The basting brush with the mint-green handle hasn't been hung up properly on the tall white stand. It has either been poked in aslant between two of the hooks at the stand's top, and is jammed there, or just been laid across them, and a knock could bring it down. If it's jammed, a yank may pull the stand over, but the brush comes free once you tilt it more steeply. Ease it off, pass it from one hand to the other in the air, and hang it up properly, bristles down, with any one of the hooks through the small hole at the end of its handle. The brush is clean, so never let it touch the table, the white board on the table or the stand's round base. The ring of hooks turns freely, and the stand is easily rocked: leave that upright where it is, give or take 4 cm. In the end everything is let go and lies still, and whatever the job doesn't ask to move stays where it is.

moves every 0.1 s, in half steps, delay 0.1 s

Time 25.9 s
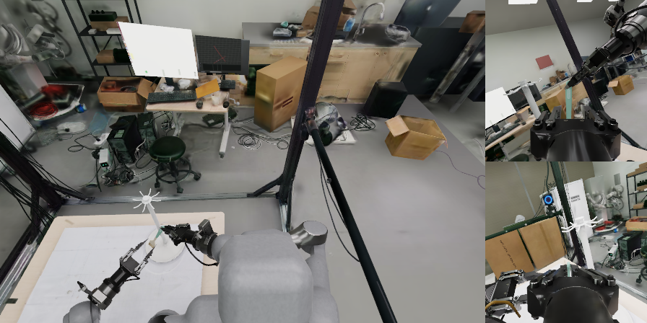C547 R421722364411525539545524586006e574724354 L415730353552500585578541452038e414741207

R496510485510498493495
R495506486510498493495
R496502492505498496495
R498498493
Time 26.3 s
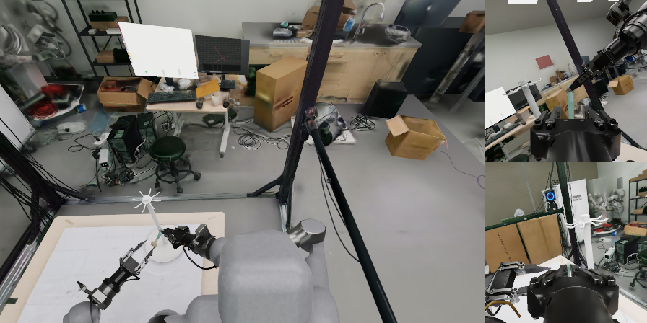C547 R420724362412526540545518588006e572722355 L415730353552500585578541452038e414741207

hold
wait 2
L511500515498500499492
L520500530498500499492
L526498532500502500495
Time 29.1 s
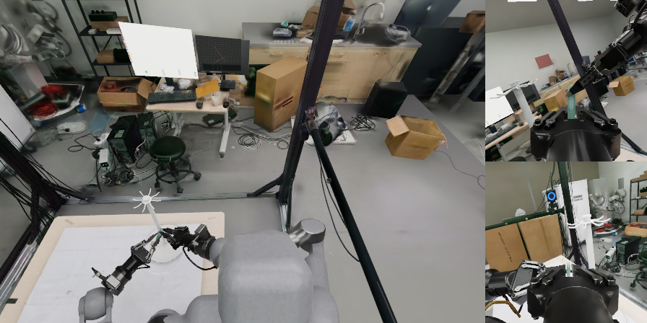C547 R420724361412526539545517588028e572722355 L422730364552500585578540452015e408744213

R500500500500500500506
hold
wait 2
R516496495 L497500500
R532492486 L495502504
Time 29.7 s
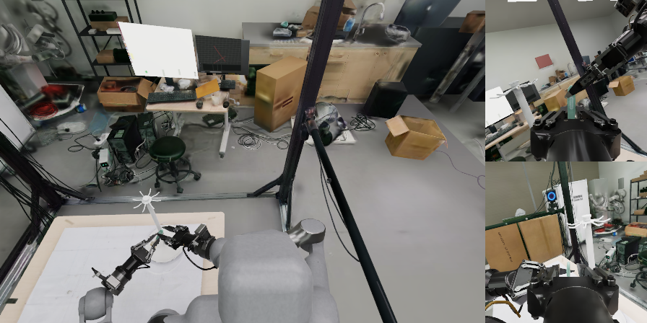C547 R421724361412526539544517588033e573722354 L422730364552500585578540452015e408743214

R543486482 L478498499494502495490
R544484477 L465492497489506492490
R540486479 L448490497484508491490
R535488483 L439490495481510489490
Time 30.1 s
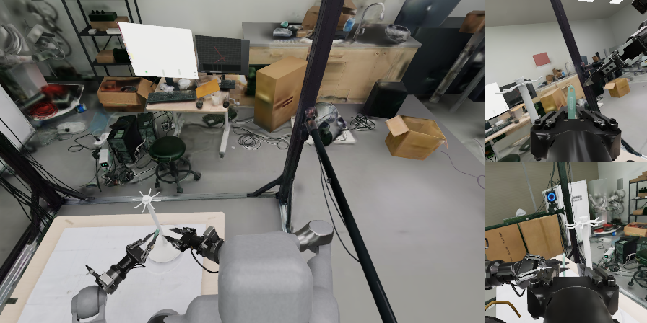C547 R430721357412526540545517588033e580721353 L416728363557503582578531445015e402740216

R525492489 L435490504481508489490
R519494491e513508492 L433488513483508490490
R509498494e505510494 L440486521483508490490
L440484528484506491490
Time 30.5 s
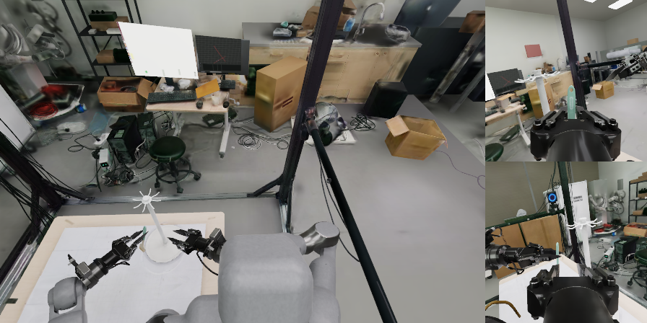C547 R434720355412526539544517588033e584721351 L404726365563509577575516436015e390734223

L452484529486506492490
L457488528488506493490
L468492524492504494490
L481496513495502496490
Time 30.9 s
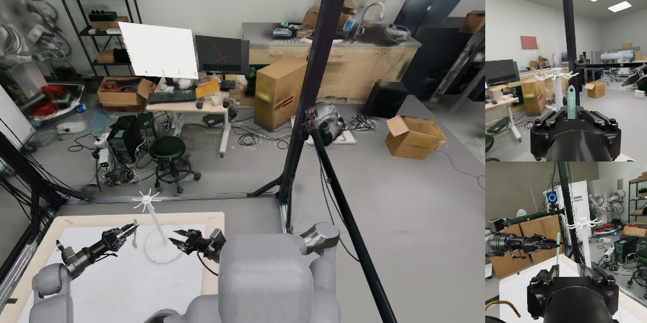C547 R434720355412526539544517588033e584722351 L396723370567512573573507432015e381728232

L486498509495502496490
L486496512495502496490
L486496512495502496490
L489496509
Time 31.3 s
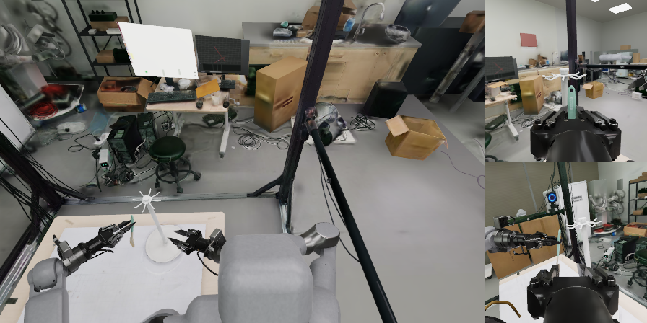C547 R434720355412526539545517588033e584722351 L393722372568513572572504431015e377725235

L489498509497502498490
L490498507e486476512
L490498507497502498490e486476509
L488500506494502498490
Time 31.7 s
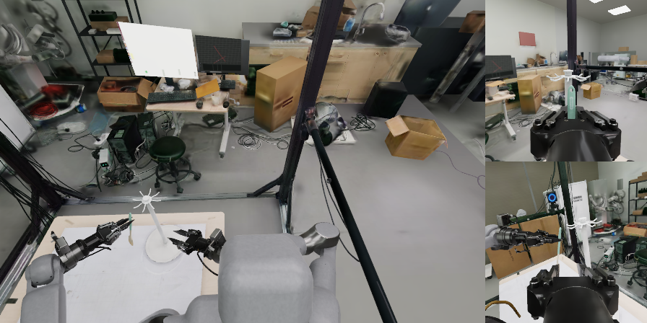C547 R434720355412526539545517588033e584722351 L391721374569513571571502430015e375722238

L492500504
hold
hold
hold
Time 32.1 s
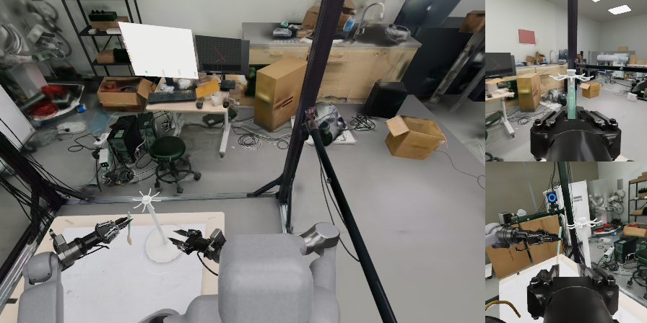C547 R434720355412526539545517588033e584722351 L390721374570514570571500429015e374720239

hold
L515484511
L528468523500498497490
L524472515
L510488503
hold
